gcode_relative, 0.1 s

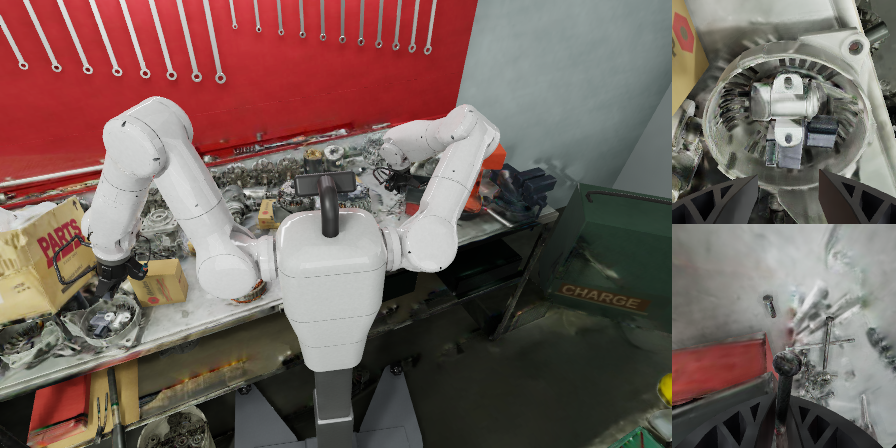R 528 -325 152, 31 -21 -93, 70 71 7, 4. L 146 559 171, 9 36 -93, -99 17 -3, 39. Camera -577 62 958, 76 -10 -65, -13 -99 0

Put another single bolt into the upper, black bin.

T1 G91 G1 X5.2 Y-12.2 Z6.9 A0.1 B1.3 C-0.3 S0.0
T2 G91 G1 X0.0 Y0.0 Z0.0 A0.0 B0.0 C0.0 S40.5
